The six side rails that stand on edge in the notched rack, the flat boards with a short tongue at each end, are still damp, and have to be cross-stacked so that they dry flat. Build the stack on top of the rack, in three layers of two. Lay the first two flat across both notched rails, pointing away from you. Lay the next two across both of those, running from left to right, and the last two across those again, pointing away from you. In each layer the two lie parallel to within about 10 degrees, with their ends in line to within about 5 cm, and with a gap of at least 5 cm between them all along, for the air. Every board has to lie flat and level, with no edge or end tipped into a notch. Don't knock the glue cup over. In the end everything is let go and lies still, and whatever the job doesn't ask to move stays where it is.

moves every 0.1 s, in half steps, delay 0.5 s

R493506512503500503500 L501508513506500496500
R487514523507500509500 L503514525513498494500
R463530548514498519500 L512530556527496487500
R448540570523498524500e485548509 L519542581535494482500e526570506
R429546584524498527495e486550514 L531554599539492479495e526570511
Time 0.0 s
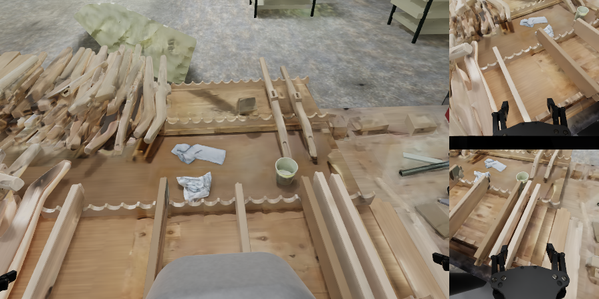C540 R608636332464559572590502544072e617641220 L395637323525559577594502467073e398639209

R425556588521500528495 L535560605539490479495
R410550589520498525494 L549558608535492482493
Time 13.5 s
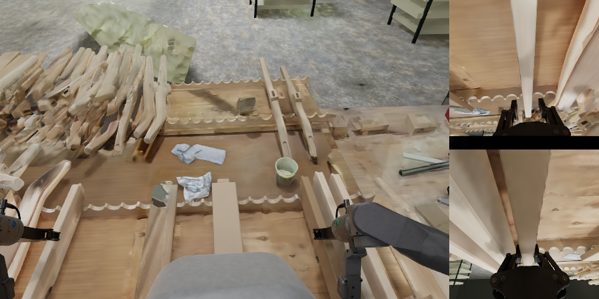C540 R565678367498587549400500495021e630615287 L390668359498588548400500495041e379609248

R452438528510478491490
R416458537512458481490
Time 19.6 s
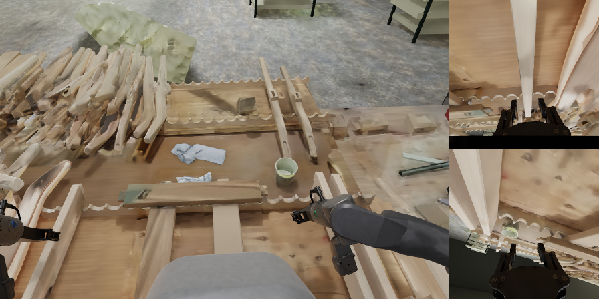C540 R555664377496577564408522468041e626614296 L390668359498588548400500495041e379609248

R497532492
R496520490
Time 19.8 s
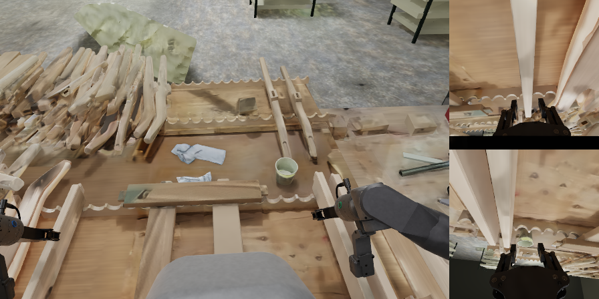C540 R570663373498584554401506486041e630616287 L390668359498588548400500495041e379609248

R494512493
R494512493
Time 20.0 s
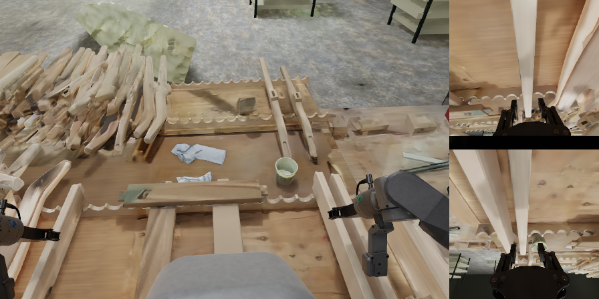C540 R576664373498586551400502494041e631617283 L390668359498588548400500495041e379609248

R494512493
R494510493
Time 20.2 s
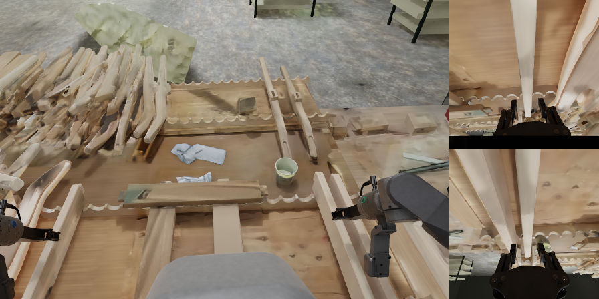C540 R578667373498587550400501495041e632617282 L390668359498588548400500495041e379609248

R497506497
R497504497
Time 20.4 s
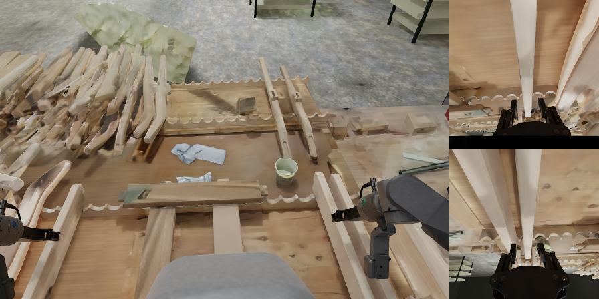C540 R578667372498587550400501495041e632617282 L390668359498588548400500495041e379609248

R497504497
hold
hold
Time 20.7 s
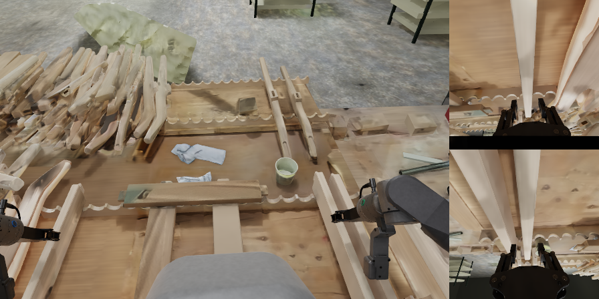C540 R577667372498587549400501495041e632618282 L390668359498588548400500495041e379609248

hold
hold
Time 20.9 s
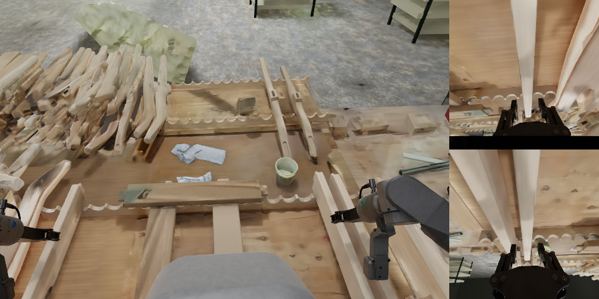C540 R577668372498587549400500495041e632618282 L390668359498588548400500495041e379609248

R500510500
R500520500
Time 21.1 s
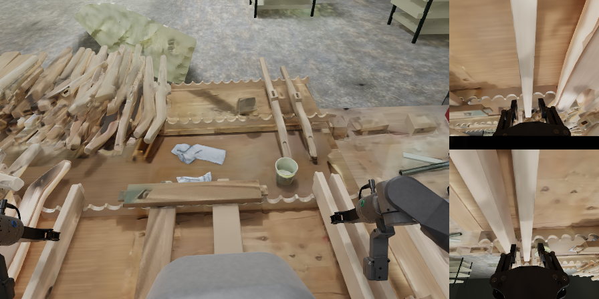C540 R577668372498587549400500495041e632618282 L390668359498588548400500495041e379609248

R500536500500500500489
R498548499500500500489
R499544497498500499489
R502532496498500499495
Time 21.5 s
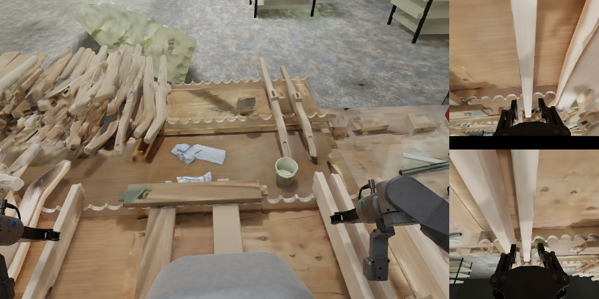C540 R577668372497587549400500495041e632618282 L390668359498588548400500495041e379609248

R503516499500500500471
R503510499500500500473
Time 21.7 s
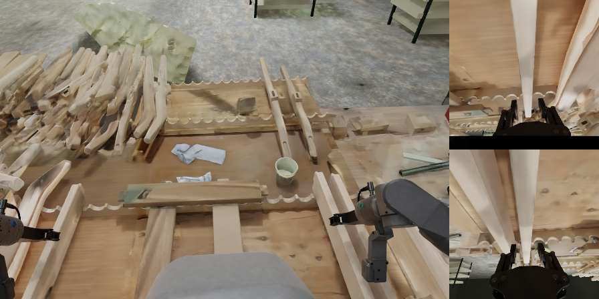C540 R577671372497587549400500495039e632618282 L390668359498588548400500495041e379609248

R500502500500500500480
R500500500498500499480
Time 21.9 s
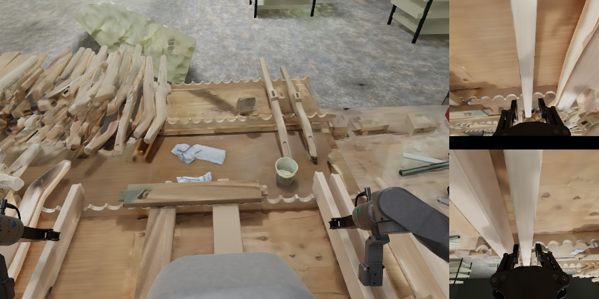C540 R576675372497587549400500495030e632619282 L390668359498588548400500495041e379609248

R496470498498500499480
R494440500
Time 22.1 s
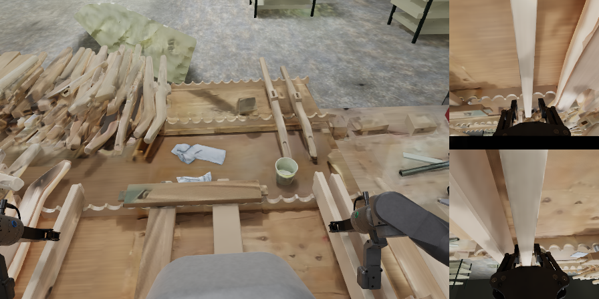C540 R577678372497587549400500495024e632619282 L390668359498588548400500495041e379609248

R474428511507488494490
R456432517513478490490
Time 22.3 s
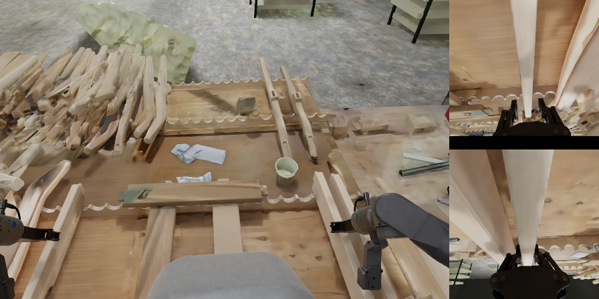C540 R577678372497587549400500495021e632619281 L390668359498588548400500495041e379609248

R415444513516460481490
R387448517522448472490
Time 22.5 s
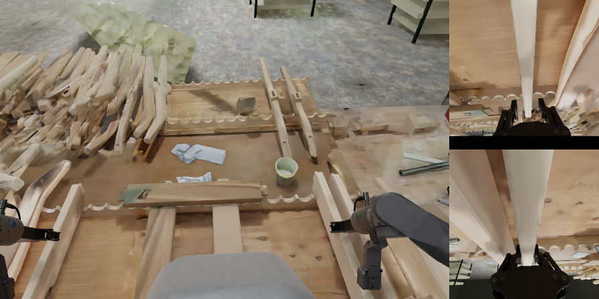C540 R577678371497588548400500495021e632619282 L390668359498588548400500495041e379609248

R369460514526442467490
R369470514528442468490
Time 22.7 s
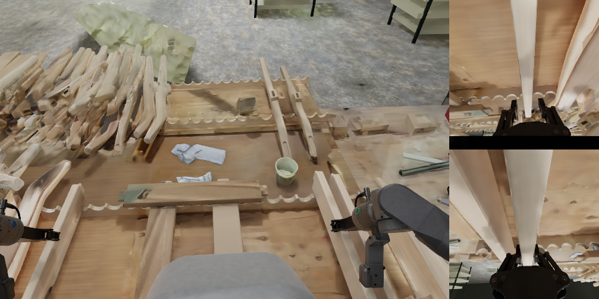C540 R575671371497588547400501492021e631618284 L390668359498588548400500495041e379609248

R365482508528444468490e439494592
R365490508531448467490
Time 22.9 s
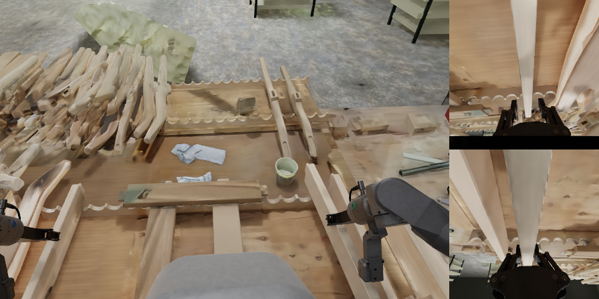C540 R570668371497587550402506484021e630616287 L390668359498588548400500495041e379609248

R363500503535450467490
R364506501537452467490
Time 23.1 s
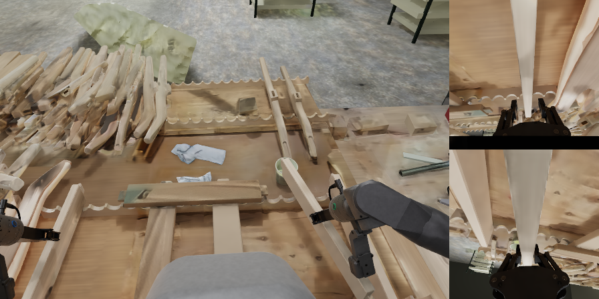C540 R555663373496582557410522462021e625614297 L390668359498588548400500495041e379609248

R363514492539454468490
R366516489542454470490
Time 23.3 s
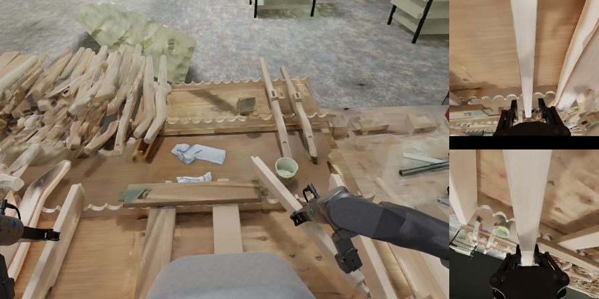C540 R545661374493578562419532450021e621613303 L390668359498588548400500495041e379609248

R373516477544454472490e404496552
R381512469544454477490e406484540
